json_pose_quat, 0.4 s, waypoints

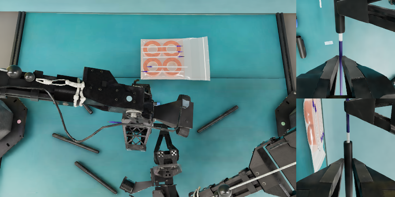R -32 -31 104, 99 10 1, -1 1 100, 9. L -18 29 114, 1 -2 -100, -100 7 -1, 2. Camera -167 7 801, 30 0 -95, 1 -100 0
{"right": {"position": [-0.032, -0.031, 0.104], "rotation": [0.479, 0.470, 0.525, 0.524], "gripper": 0.009}, "left": {"position": [-0.018, 0.029, 0.114], "rotation": [0.006, 0.682, -0.731, 0.011], "gripper": 0.002}}

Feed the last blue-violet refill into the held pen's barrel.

{"right": {"position": [-0.032, -0.030, 0.104], "gripper": 0.000}, "left": {"position": [-0.019, 0.017, 0.114], "rotation": [0.006, 0.684, -0.729, 0.011], "gripper": 0.000}}
